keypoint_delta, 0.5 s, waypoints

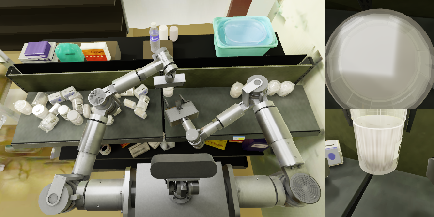R 35 958 539, -35 25 90, 93 0 36, 80. L 8 937 608, -3 94 34, 99 -1 11, 63. Camera 1086, -2 89 45, 100 2 0

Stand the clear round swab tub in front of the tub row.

R474520566506501502498501498 L500500500495500499505500500
